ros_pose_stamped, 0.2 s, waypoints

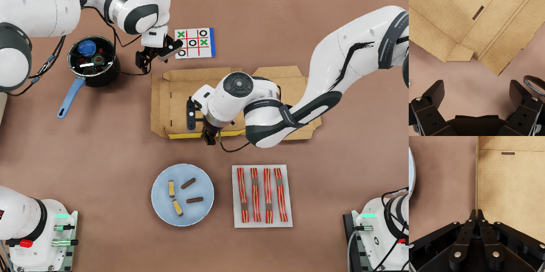R 288 28 31, 2 25 -97, 100 5 4, 4. L 535 205 65, -15 15 -98, -66 72 21, 86. Camera -108 16 1032, 36 1 -93, 0 -100 -1
right_pose: {position: {x: 0.2876, y: 0.0279, z: 0.0313}, orientation: {x: -0.682, y: -0.721, z: -0.097, w: 0.077}}
right_gripper: {position: 0.0038}
left_pose: {position: {x: 0.5348, y: 0.2046, z: 0.0654}, orientation: {x: 0.359, y: -0.927, z: -0.099, w: 0.041}}
left_gripper: {position: 0.0861}

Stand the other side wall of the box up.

right_gripper: {position: 0.0000}
left_pose: {position: {x: 0.5350, y: 0.1967, z: 0.0303}, orientation: {x: 0.362, y: -0.926, z: -0.100, w: 0.041}}
left_gripper: {position: 0.0862}
